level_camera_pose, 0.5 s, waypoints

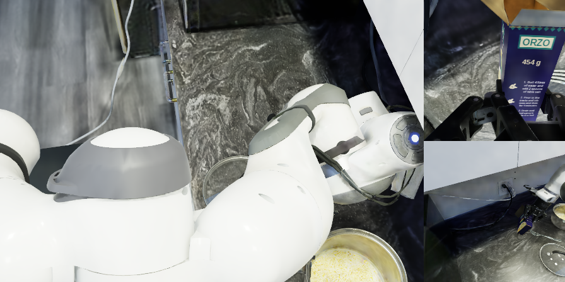R 280 852 517, 2 87 49, -42 45 -79, 40. Camera 943, 0 85 53, 100 0 0
R570713379502587549458545421040

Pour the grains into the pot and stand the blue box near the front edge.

R569706379525591535458542419000
